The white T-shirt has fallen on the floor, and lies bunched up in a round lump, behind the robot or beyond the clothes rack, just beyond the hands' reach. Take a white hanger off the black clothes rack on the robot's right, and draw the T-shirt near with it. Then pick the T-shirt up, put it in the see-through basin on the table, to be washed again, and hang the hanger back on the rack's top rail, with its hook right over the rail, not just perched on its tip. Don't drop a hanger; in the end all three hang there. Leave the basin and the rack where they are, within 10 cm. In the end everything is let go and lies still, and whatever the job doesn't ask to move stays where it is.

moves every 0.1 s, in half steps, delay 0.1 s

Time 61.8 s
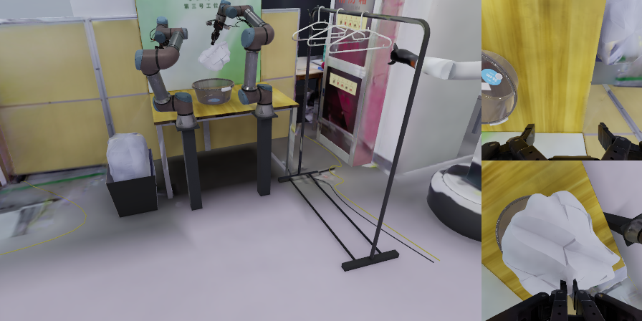C528 R439598922465593504470493405010 L354615883487588545404501471088

R462622633512524485491
R476614585508516490491
R487604548505510493491
R496572524503504497491
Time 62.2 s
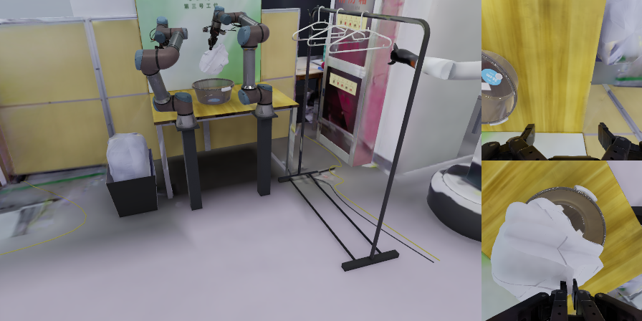C528 R435612937471595511461499408010 L354615883487588545404501471088

R498544512
R501524504
R501510503
hold
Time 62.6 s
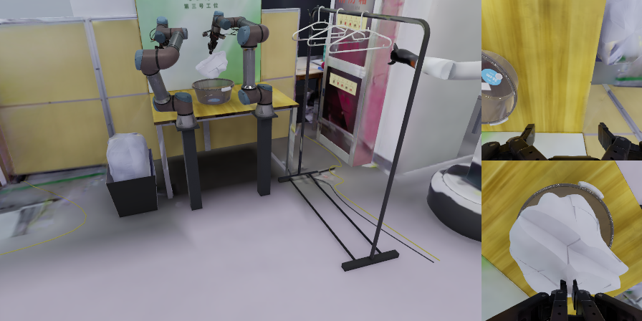C528 R434618938472595512461500408010 L354615883487588545404501471088

hold
hold
hold
hold
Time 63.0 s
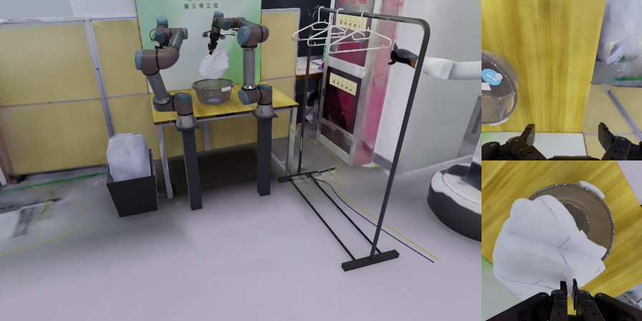C528 R434618938472595512461500408010 L354615883487588545404501471088

hold
hold
hold
hold
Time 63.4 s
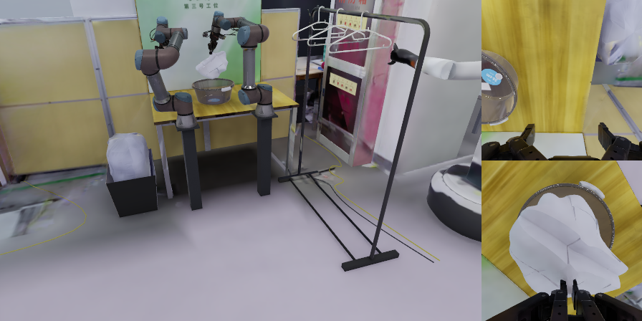C528 R435618938472595512461500408010 L354615883487588545404501471088

hold
hold
hold
hold
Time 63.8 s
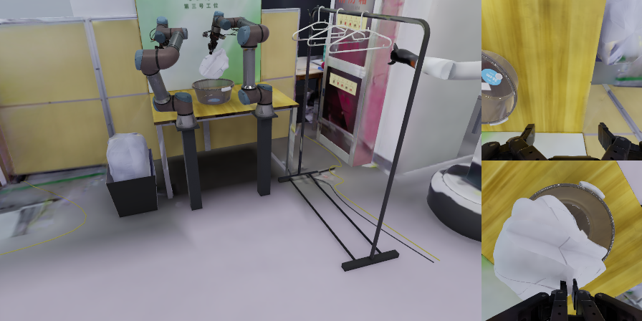C528 R435618938472595512461500408010 L354615883487588545404501471088

hold
hold
hold
hold
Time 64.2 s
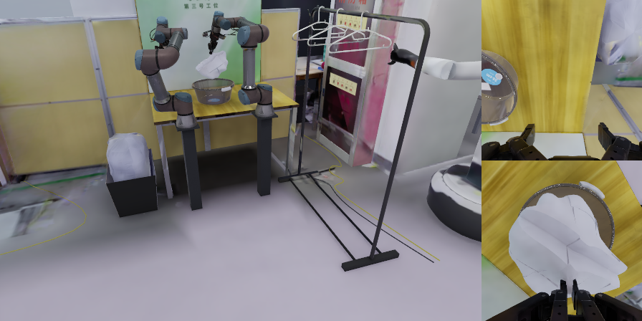C528 R435618938472595512461500408010 L354615883487588545404501471088

hold
hold
hold
hold
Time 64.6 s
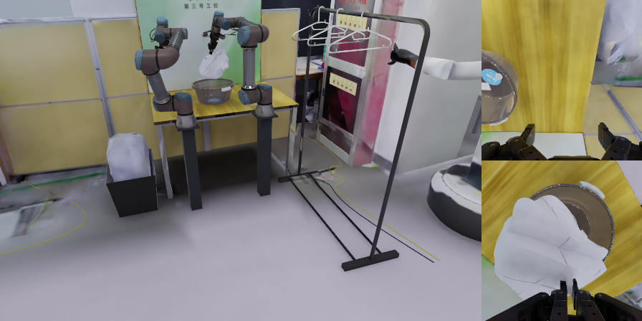C528 R435618938472595512461500408010 L354615883487588545404501471088

hold
hold
hold
hold
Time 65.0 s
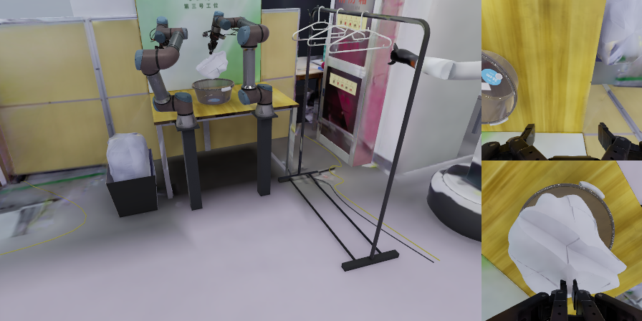C528 R435618938472595512461500408010 L354615883487588545404501471088

hold
hold
hold
hold
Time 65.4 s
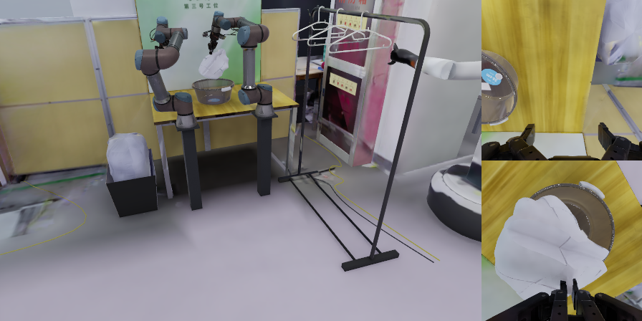C528 R435618938472595512461500408010 L354615883487588545404501471088

hold
hold
hold
hold
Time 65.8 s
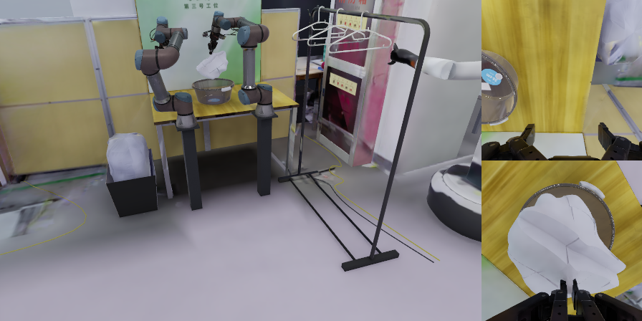C528 R435618938472595512461500408010 L354615883487588545404501471088

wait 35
R496518505
R495534509
R491572514
R490604518
R490632516
R492650512
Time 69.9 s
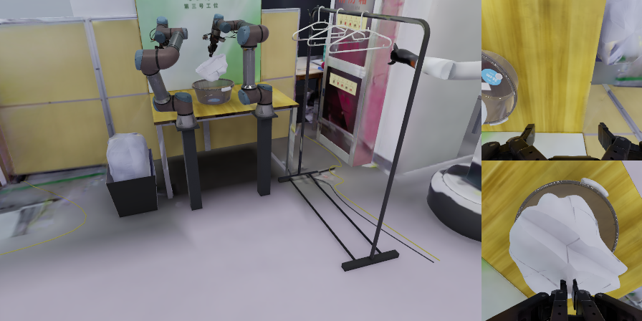C528 R434627940472595512461500408010 L354615883487588545404501471088

R495660507
R497666503
R497658501
R500648500
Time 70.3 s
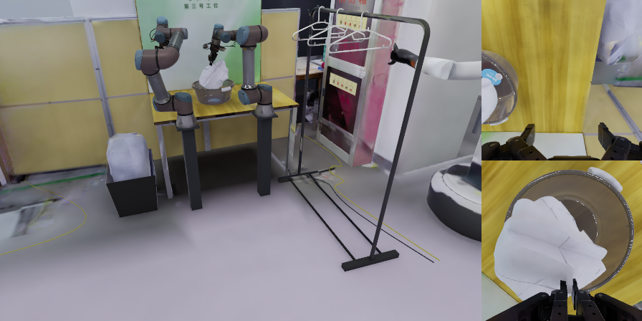C528 R433646941472595512461500408010 L354615883487588545404501471088

R501628498
R501610498
R501592496
R501580496
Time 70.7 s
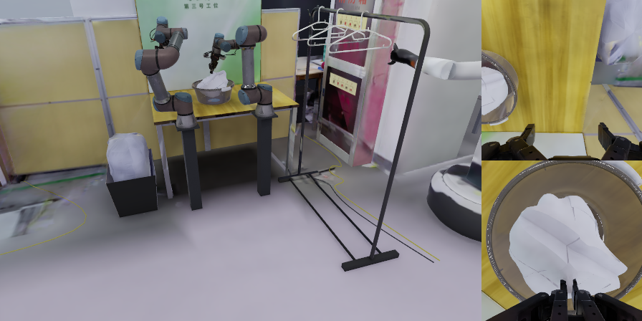C528 R433661941472595512461500408010 L354615883487588545404501471088

R501572496
R501568496
R501562496
R501558496
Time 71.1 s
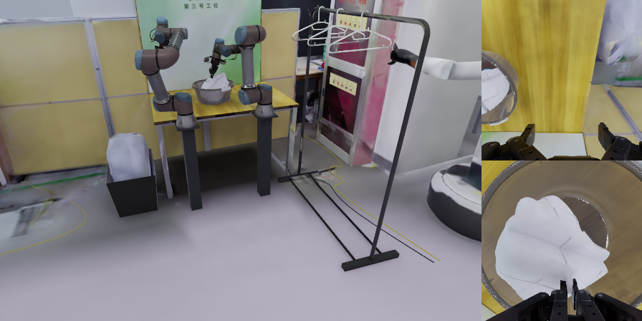C528 R433669940472595512461500408009 L354615883487588545404501471088

R501542498
R501530498
R501518498
R501512498
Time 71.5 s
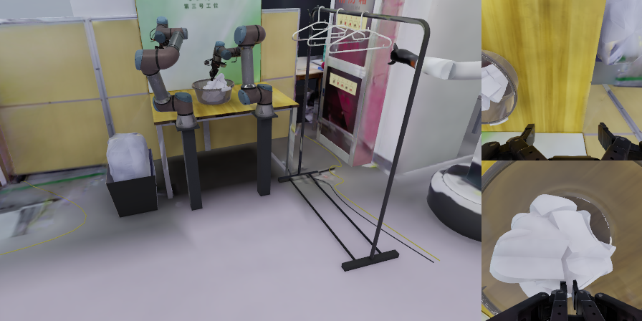C528 R433673940471595513461500408010 L354615883487588545404501471088

R501508498
R501506498
R501506498
R501506498
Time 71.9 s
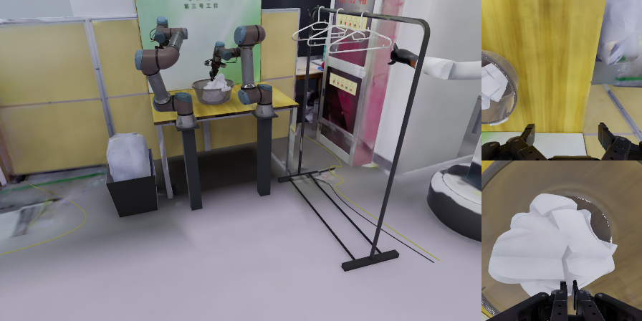C528 R433674940471595513461500408009 L354615883487588545404501471088

R501506498
R501506498498500499526
R501504498498500499526
R501504498498500499526
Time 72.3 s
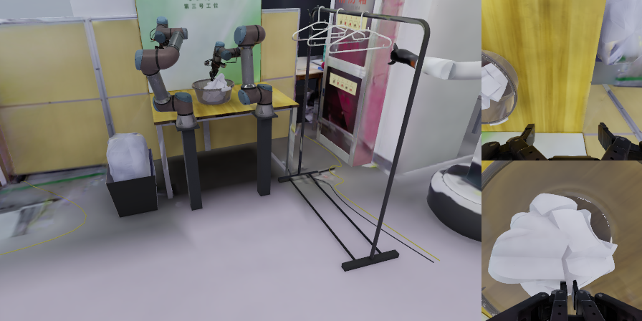C528 R433674940471595513461500408009 L354615883487588545404501471088

R501504498498500499526
R499486502498500499515
R498468506
R499430510
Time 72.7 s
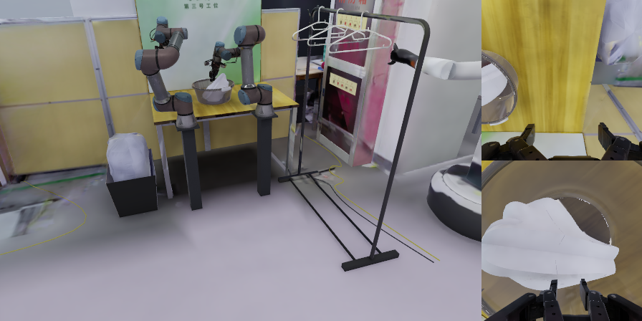C528 R433674940472595512461500408035 L354615883487588545404501471088

R500396513
R505364510
R508340507
R513330500
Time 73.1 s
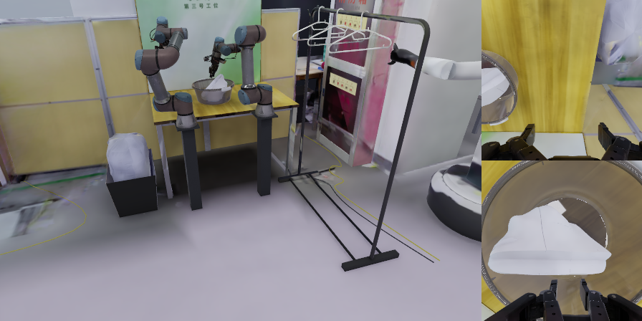C528 R433661941472595511461499408035 L354615883487588545404501471088

R515326493
R517340487
R519354483
R516384484
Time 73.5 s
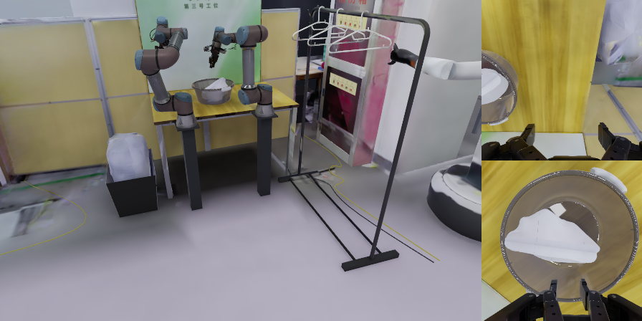C528 R435641941472595511461499408035 L354615883487588545404501471088

R514410486
R510440491
R506462494
R503478497
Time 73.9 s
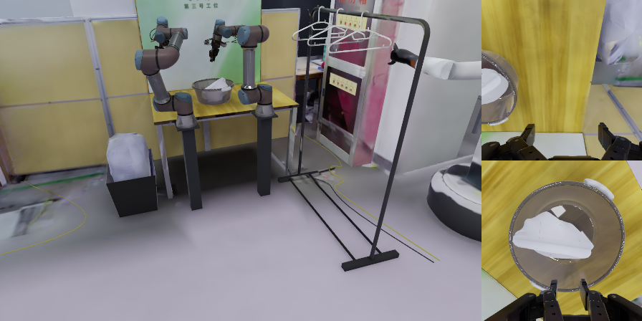C528 R437632939472595511461499408035 L354615883487588545404501471088

R501488498
R500494500
hold
hold
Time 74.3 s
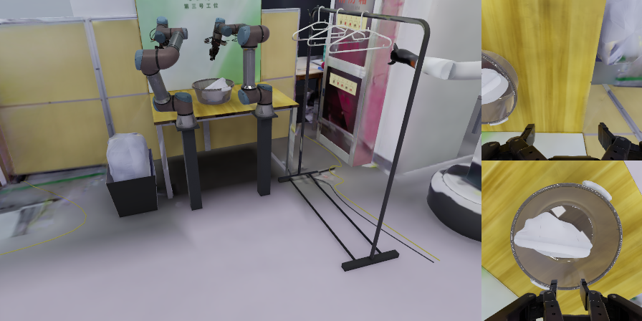C528 R437630939472595511461499408035 L354615883487588545404501471088

hold
hold
hold
hold
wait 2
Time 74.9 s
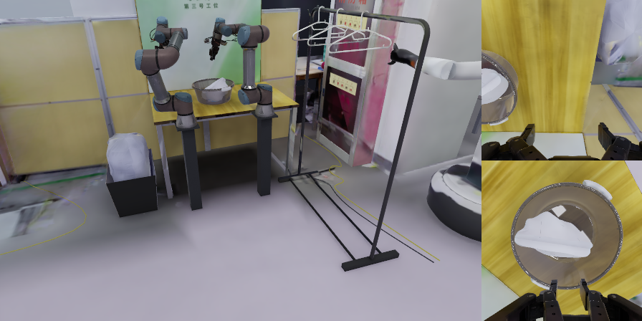C528 R437630939472595512461500408035 L354615883487588545404501471088

hold
hold
hold
hold
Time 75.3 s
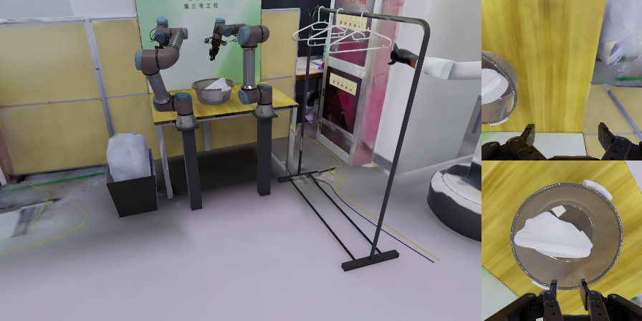C528 R437630939472595512461500408035 L354615883487588545404501471088

hold
hold
hold
hold
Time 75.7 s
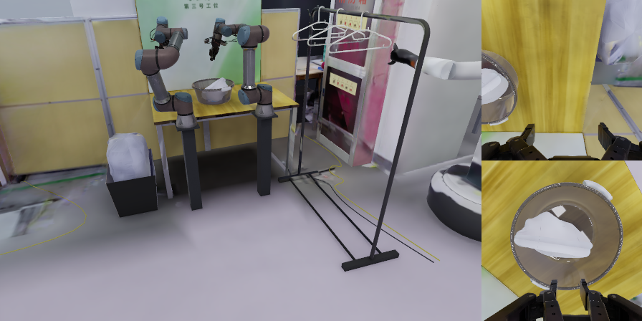C528 R437630939472595512461500408035 L354615883487588545404501471088

hold
hold
hold
hold
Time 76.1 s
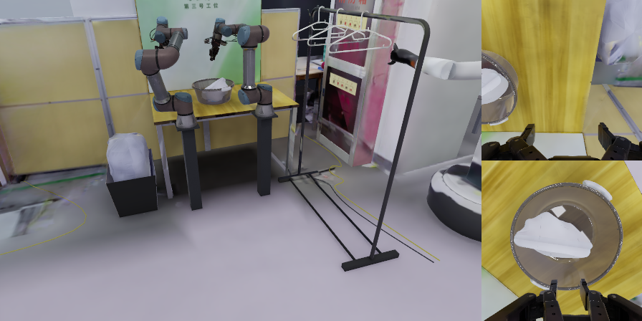C528 R437630939472595511461499408035 L354615883487588545404501471088

done
